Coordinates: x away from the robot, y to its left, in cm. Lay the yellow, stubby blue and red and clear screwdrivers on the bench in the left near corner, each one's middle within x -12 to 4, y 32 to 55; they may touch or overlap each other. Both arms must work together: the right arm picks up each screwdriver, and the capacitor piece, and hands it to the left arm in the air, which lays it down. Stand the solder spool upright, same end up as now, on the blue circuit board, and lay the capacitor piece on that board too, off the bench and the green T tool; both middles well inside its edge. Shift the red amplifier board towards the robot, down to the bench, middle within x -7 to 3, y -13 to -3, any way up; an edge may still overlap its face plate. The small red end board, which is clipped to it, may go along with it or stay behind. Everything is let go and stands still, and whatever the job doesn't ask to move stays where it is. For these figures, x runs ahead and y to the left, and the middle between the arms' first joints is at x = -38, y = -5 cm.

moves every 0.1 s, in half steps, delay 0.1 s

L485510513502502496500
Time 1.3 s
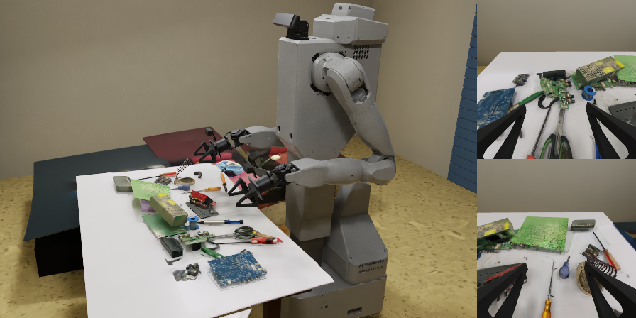C520 R446685750412534468466501594089e597677800 L487686638411535471469499595089e636677694

L463518525502504490500
L440526541503504485492
L425528551505506483492
L416532558506508482487
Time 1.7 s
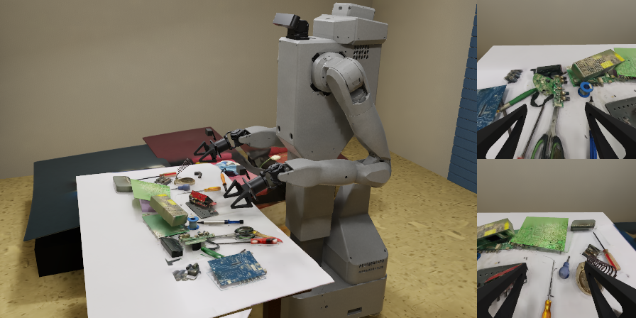C520 R446685750412534468466501594089e597677800 L481691644414543474471499596083e630679694

L412536559505508478491
L419532556504508479490
L425524551503508482495e420518481
L444516536501506486495e440512477
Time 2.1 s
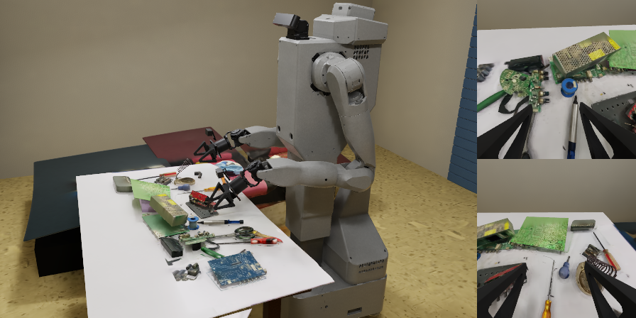C520 R446685750412534468466501594089e597677800 L466699656420557481476499597068e614684694

L454512530501506489500
L475506513501504494500
L491504502
hold
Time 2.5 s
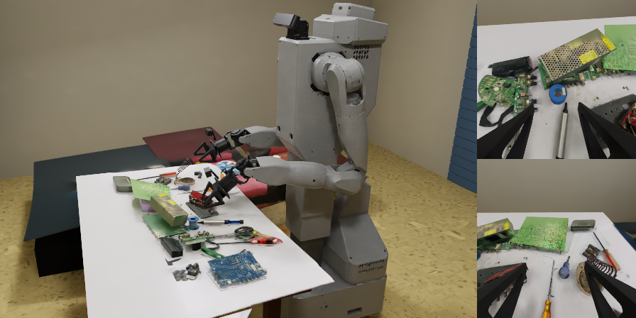C520 R446685750412534468466501594089e597677800 L458701661423562484479499598065e605685691

hold
L488520502499500498500
L478540502499500496500
L469560500501500492500
L459560497501500494500
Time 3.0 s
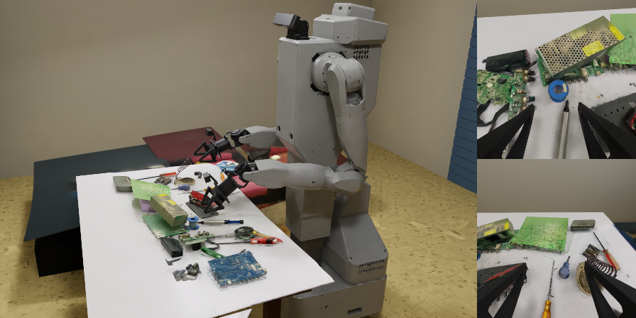C520 R446685750412534468466501594089e597677800 L458708661426565484479500598065e604686691

L454544494e458504475
Re496500514 L457538494499500498500e462504469
Re494500515 L465526495
L471516487
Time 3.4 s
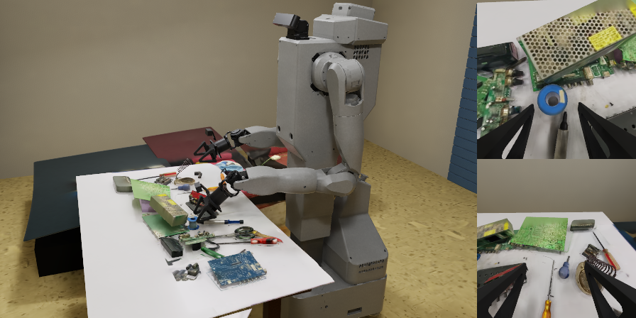C520 R445685750412534468467501594089e597677801 L450718662427567485479498598065e597686689

L484506493498500501469
L492500496500500500469
L496498498500500500482
L497500497500500500489
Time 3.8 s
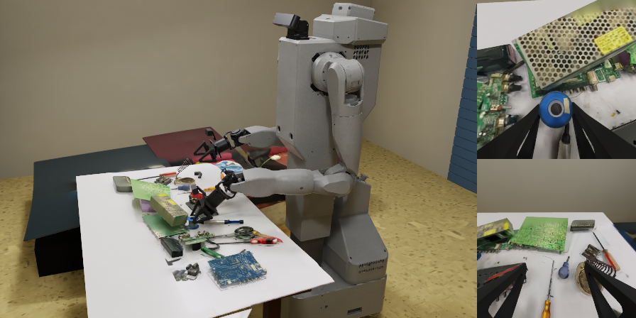C520 R445685750412534468466501594089e596677802 L447719661427567485479499598045e594686687

L497498497498500501489
L497498497498500501489
L506496501
L513494503
L528484506e530500489
L539470510e541500487
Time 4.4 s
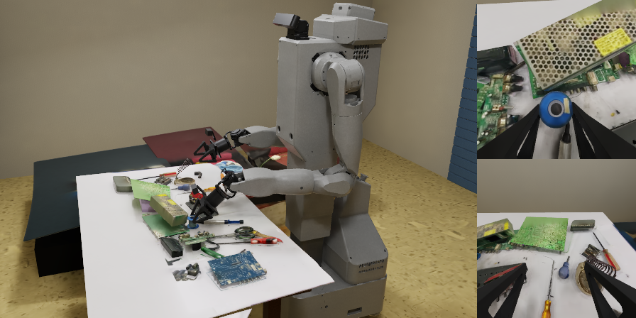C520 R445685750412534468466501594089e596677802 L448717660427566485479499598045e595686687

L545462507
L542456510
L530454499
L521456485
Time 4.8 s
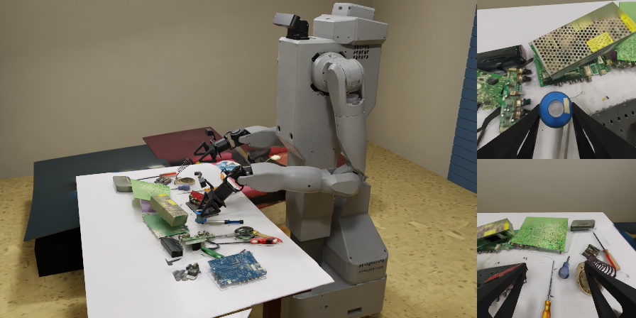C520 R445685750412534468466501594089e596677802 L456711661427567484479500598045e602686685

L521462462501502504490
L521460434499502508490e529496438
R496510501502504496500 L529460409498504510490e537492416
R493520504502510493500 L533460395499506508490
